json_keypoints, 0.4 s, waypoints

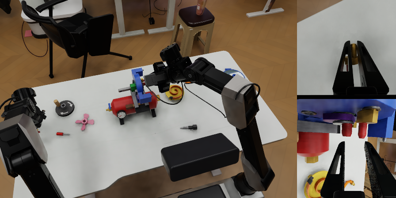R 454 -39 180, 52 53 -67, 78 3 63, 26. L 438 488 50, 24 47 -85, 90 -45 1, 8. Camera -51 109 805, 55 -16 -82, -27 -96 0
{"right": {"points": [392.0, -103.4, 260.2, 436.5, -40.0, 165.7, 472.5, -38.6, 195.0]}, "left": {"points": [408.9, 432.3, 152.3, 450.9, 481.8, 50.3, 425.4, 494.5, 50.0]}}

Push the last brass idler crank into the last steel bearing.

{"right": {"points": [411.1, -134.6, 263.2, 461.7, -47.6, 194.0, 487.2, -43.9, 232.8]}, "left": {"points": [445.6, 308.2, 199.6, 522.7, 364.4, 126.2, 506.5, 374.0, 119.3]}}
